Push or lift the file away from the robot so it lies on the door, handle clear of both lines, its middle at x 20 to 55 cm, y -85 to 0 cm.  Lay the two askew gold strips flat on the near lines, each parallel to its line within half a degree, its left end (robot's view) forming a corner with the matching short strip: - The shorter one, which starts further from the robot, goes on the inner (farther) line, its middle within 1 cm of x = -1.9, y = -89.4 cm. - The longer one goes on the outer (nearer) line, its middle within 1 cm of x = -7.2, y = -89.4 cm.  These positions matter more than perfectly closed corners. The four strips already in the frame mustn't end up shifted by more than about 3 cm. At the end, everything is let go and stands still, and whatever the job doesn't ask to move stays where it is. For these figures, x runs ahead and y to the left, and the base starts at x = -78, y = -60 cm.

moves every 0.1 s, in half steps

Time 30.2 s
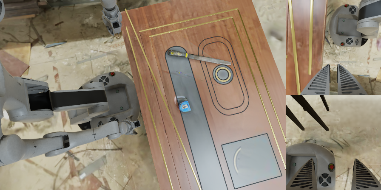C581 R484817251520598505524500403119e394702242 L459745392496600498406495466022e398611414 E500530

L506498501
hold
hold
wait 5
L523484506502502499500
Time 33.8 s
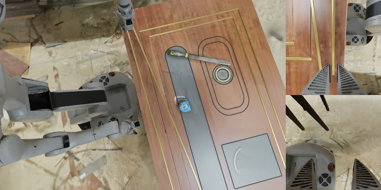C581 R484817251520598505524500403119e394702242 L476745397497600500404497472022e410611408 E500530

L502506499e510496492
L502506499e510494492
L500500500
hold
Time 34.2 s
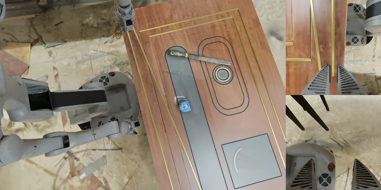C581 R484817251520598505524500403119e394702242 L476746396497600499404497472022e411611407 E500530

hold
hold
L496502501
L492504500
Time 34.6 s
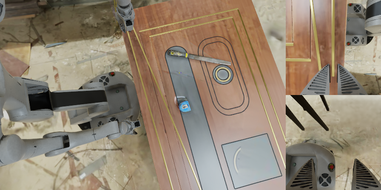C581 R484817251520598505524500403119e394702242 L476746396497600499404497472022e411611408 E500530

L482504498500498502500
L475504494
L471504493500496502500
L468504494
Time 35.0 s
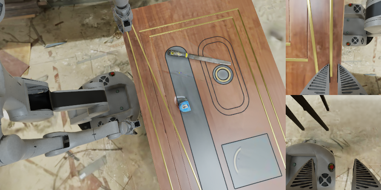C581 R484817251520598505524500403119e394702242 L473746395498600499404498471023e408610409 E500530

L467504494
L467504494500496502500
L467504494
L467504494
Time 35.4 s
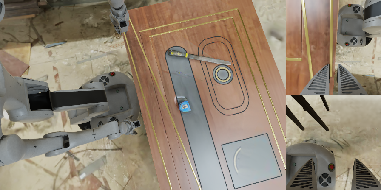C581 R484817251520598505524500403119e394702242 L469746394498600499405498470024e405610411 E500530

L467504494499496504500
L468504494
L468504494
L470504495500496502500
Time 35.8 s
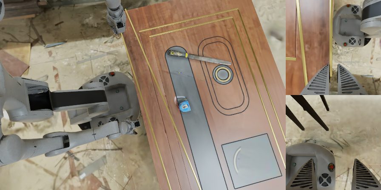C581 R484817251520598505524500403119e394702242 L464746393498600499405498468024e402610412 E500530

L474504496
L482504498
L494500500
L492500500
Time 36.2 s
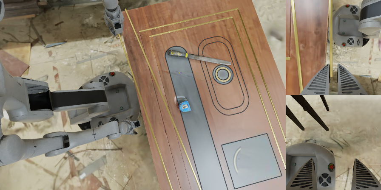C581 R484817251520598505524500403119e394702242 L461747392497600498406496467024e401610413 E500530

L490500500
L490500500
L492500500
L497500503
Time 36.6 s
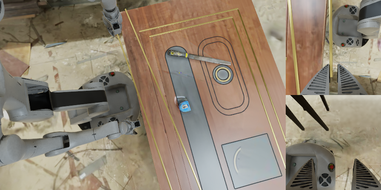C581 R484817251520598505524500403119e394702242 L459747391496600498406496467024e399610414 E500530

L501500504
L501500504
L501500504
L501500504
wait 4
L500492500
